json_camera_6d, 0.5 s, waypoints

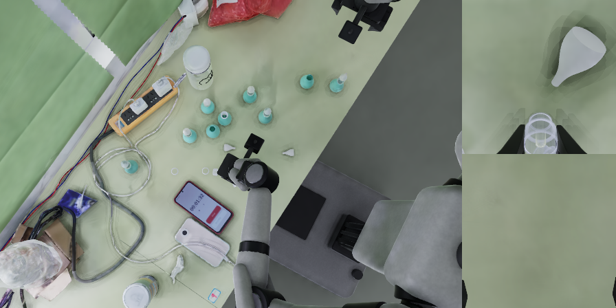R 321 -350 1020, 0 12 99, -88 -47 6, 89. L 20 59 1137, -1 12 99, 88 48 -5, 18. Camera 1157, 0 -12 -99
{"right": {"position": [0.321, -0.350, 1.020], "rotation": [-0.474, 0.874, -0.104, -0.880, -0.470, 0.062], "gripper": 0.089}, "left": {"position": [0.020, 0.059, 1.137], "rotation": [0.479, -0.871, 0.109, 0.878, 0.476, -0.052], "gripper": 0.018}}

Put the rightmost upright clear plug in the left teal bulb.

{"right": {"position": [0.321, -0.350, 1.020], "rotation": [-0.474, 0.874, -0.104, -0.880, -0.470, 0.063], "gripper": 0.089}, "left": {"position": [-0.009, 0.002, 1.093], "rotation": [0.359, -0.933, -0.007, 0.933, 0.359, -0.035], "gripper": 0.006}}
